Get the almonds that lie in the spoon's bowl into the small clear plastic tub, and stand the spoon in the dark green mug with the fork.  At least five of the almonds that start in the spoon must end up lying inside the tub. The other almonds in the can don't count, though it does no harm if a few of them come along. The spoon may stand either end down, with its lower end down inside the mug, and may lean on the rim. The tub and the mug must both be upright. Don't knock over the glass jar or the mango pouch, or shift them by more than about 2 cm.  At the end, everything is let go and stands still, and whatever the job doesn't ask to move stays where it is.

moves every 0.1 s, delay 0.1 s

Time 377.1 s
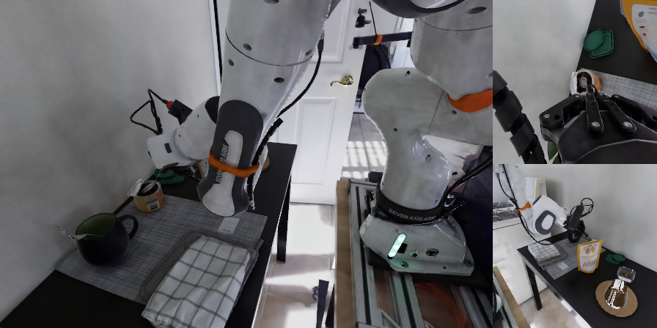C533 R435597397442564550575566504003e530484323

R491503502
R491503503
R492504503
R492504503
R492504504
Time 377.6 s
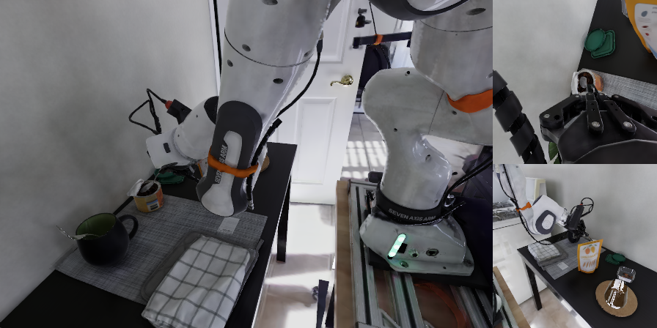C533 R435596397441564550575566505003e530484323

R492504504
R491504504
R492505504
R492505504
R493505504
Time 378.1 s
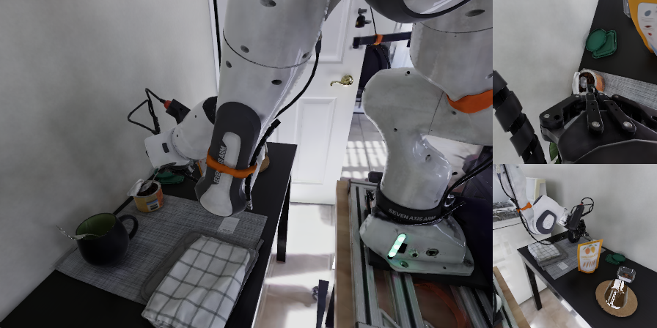C533 R434596397441563550575566505003e530485323

R493505504e495505499
R493505503e496505499
R494505504
R496504503
R497503501
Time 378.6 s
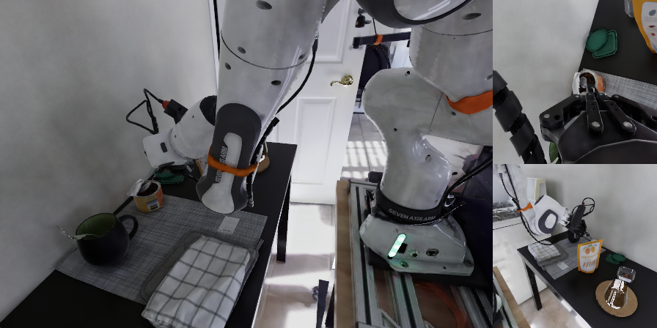C533 R433597398441564550576565505003e529486323

R498502501
hold
hold
hold
hold
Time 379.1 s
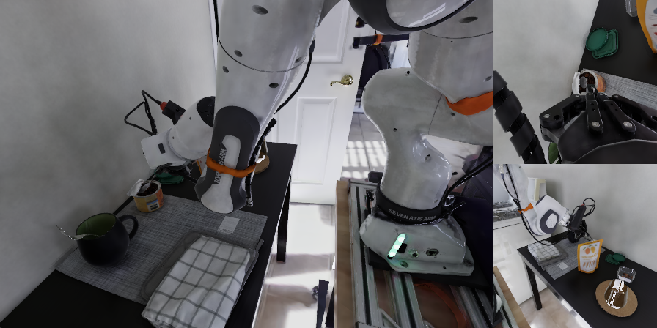C533 R432597398442564550576565505003e528486322

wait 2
R500500499
R500501499
hold
R500502499
R500502499
R500503499
R500503498
R499503498
R499502498
R499502498499500499497
R499501498
R498500498499500498497
R499499498499499497497
R499498498
R500497498499499497497e506495499
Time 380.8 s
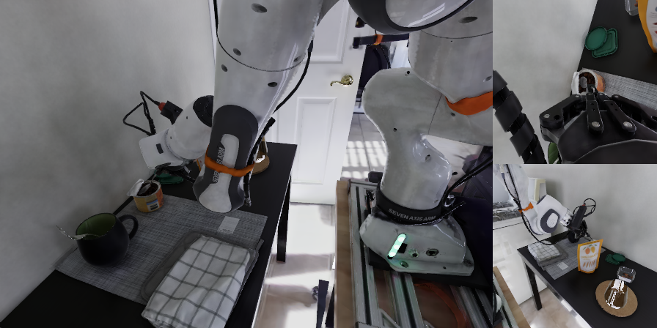C533 R431598398443566549577564504003e528486322

R500497497499499497497
R501497496499500497497
R501497494
R501497493499500498497
R501497494498500498497
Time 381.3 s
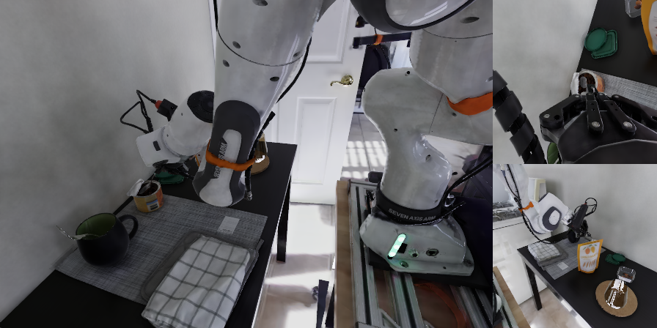C533 R431597399445567549579561505003e529486322

R501497495498500497497
R501497495498500497497
R502497494498499497497
R503497493498499497497
R503497493498499497497
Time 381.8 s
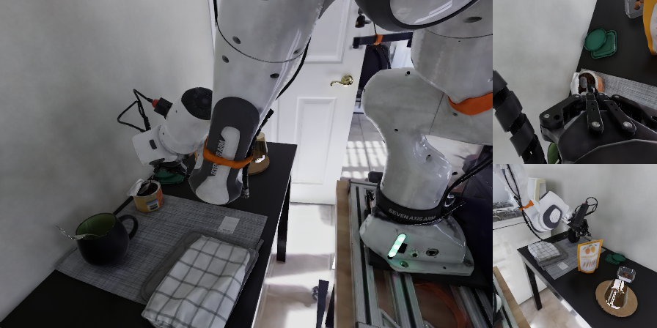C533 R430597399447569549580559504003e530485322

R503497494498499497497
R502497494498499497497
R502498495499499498497
R502498495
R501498495
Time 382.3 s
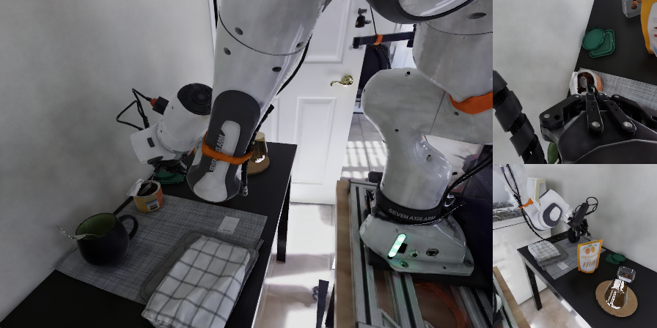C533 R431597398449571549582558502003e531484322

R502498497
R502499499
R502499501
R503500502
R503500501
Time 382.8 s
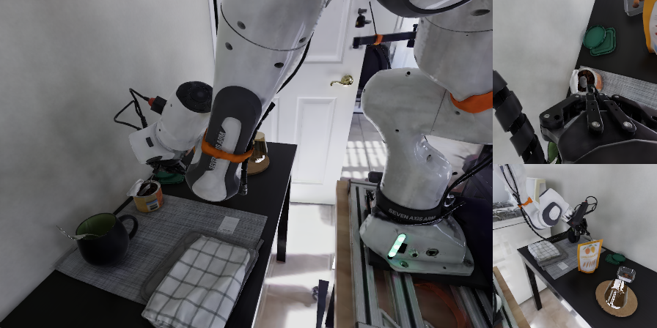C533 R430596397448571548582557504003e532483322

hold
hold
hold
hold
hold
R501499501499499501497
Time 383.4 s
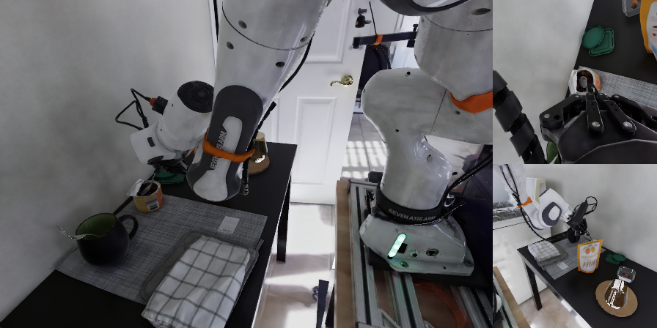C533 R431596397449571548582557503003e532483322

R503499502
R503498503
R503497503499498502497
R502497504499497502497
R502497504499497502497
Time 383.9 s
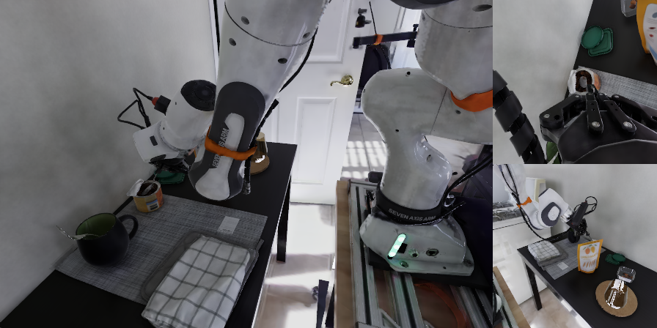C533 R433596397448572547582557503003e533482323

R502499504499497502497
R500501502498496502497
R500502501498496502497
R499503501498496503497
R499502501498496503497
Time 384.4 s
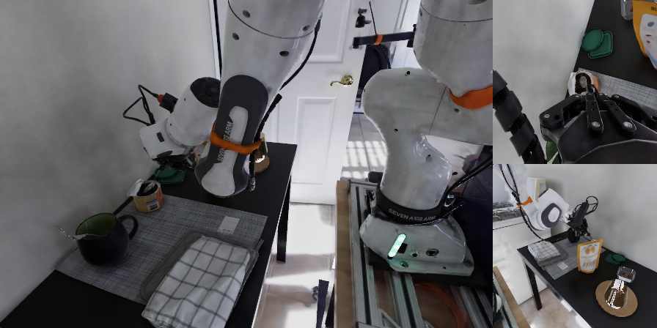C533 R434595399446571546581559504003e533480327

R499503500498495503497
R499503500498495502497
R500503500498495502497
R500503500497496502497
R500503500497496503497
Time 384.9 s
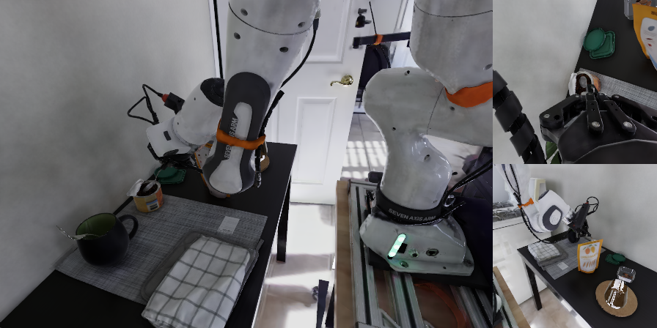C533 R435595400443570544579561507003e532479331

R500503500497496503497
R500503500497496503497
R500504500497496502497
R500504499497496502497
R498504498498497502497
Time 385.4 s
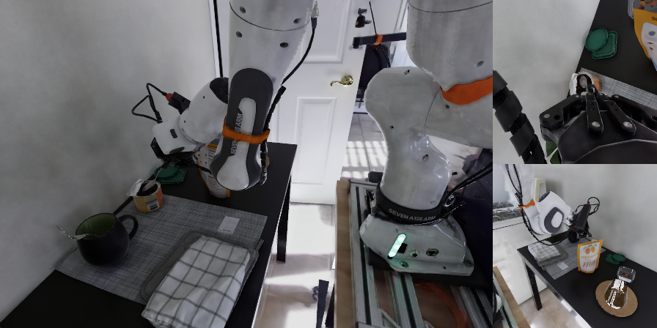C533 R435595402440568541577563509003e531478336

R496504497498498502497
R495505496
R495506496
R494506498
R493505499
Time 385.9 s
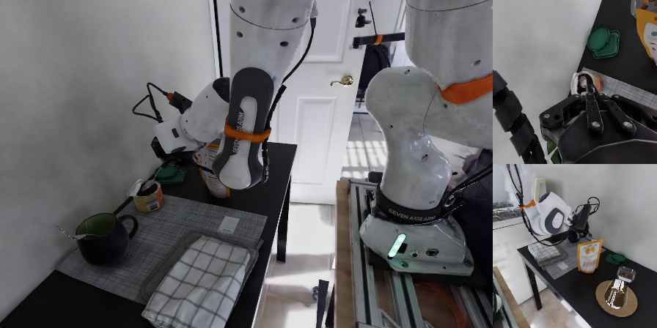C533 R435595402438568540576564510003e530478338

R493505499
R492505499
R492506499
R491506499
R491506500
R492507500
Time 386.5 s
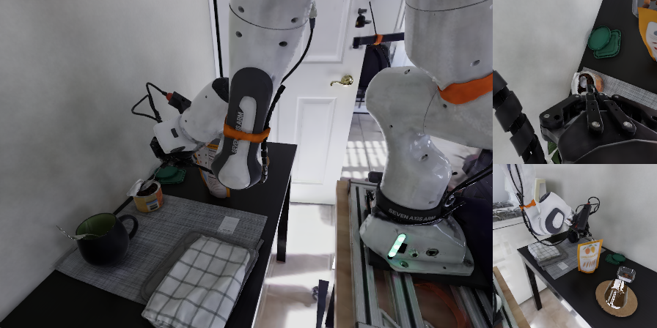C533 R434595402438568539576564510003e530478338

R493507500
R493507500
R494507499
R494508499
R495507500
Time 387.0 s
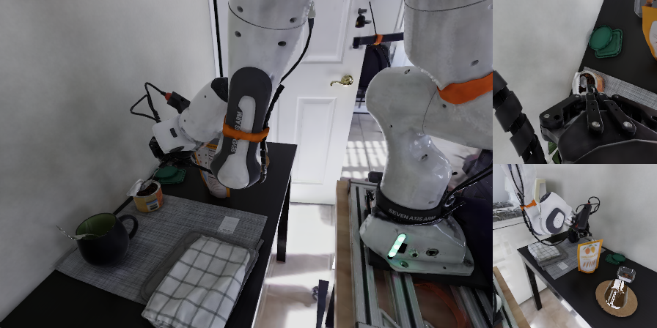C533 R433595401437568539576564510003e530478339

R496506501
R497504501
R498504501
R499503500
hold
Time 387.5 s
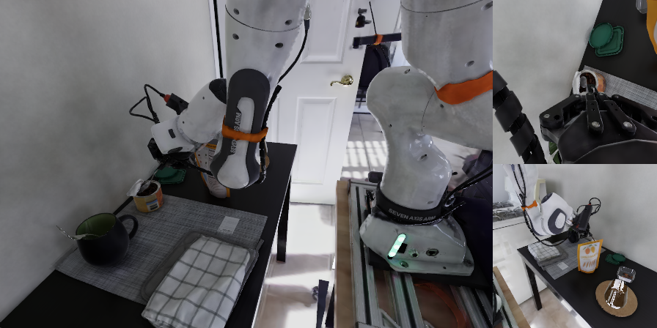C533 R432596401437568538576564509003e529479339

hold
hold
hold
hold
hold
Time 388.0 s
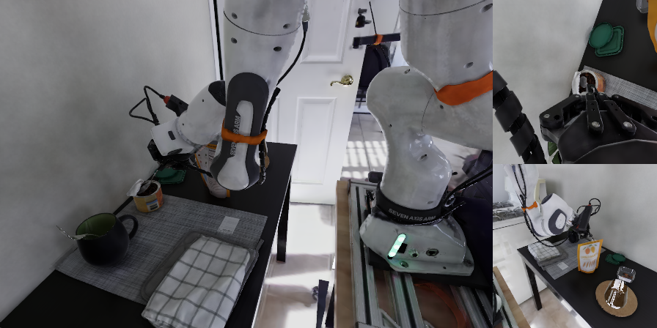C533 R432597401437568538576564510003e528480339

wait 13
R501501500
R501501500
R502502500
R502502499
R501503499
R500503499
R500503499
R500503499
R500503499
R499502499
R499502499
R499502499
R499502499
R499502499
R499502500
hold
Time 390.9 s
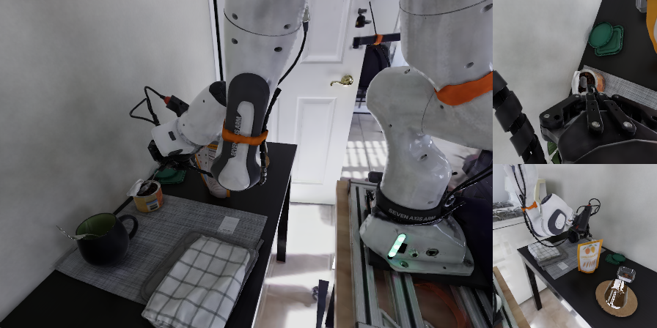C533 R432597401437568538576564510003e528480339

hold
hold
hold
hold
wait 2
R497499501
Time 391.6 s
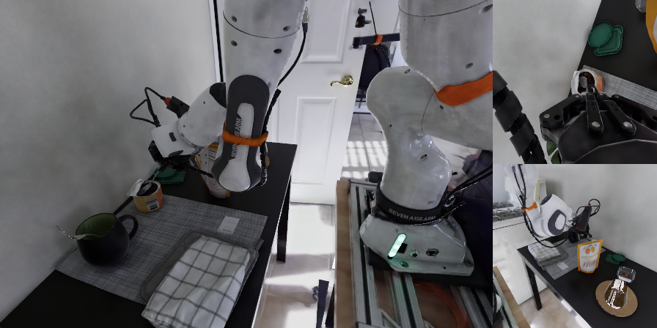C533 R432598401437568538576564510003e528480338

R496498500
R496498500
R496499500
R497500500
R498501500
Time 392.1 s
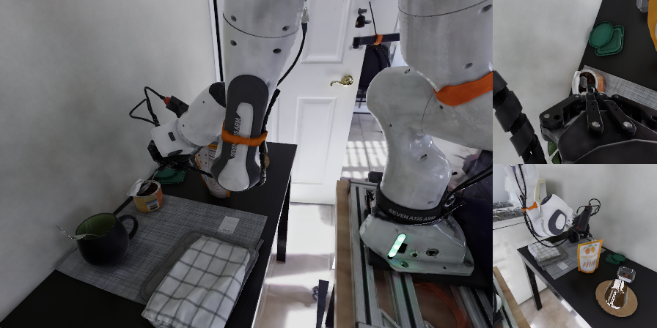C533 R432597401437568538576565510003e527480339

R498501500
R498502500
R498502500
R499502500
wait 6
R500502500
R500502500
R500502500
R500503500
R500503500
R501502500
R501502500
R501502500
hold
hold
hold
R501501500
R502501499
R503501499
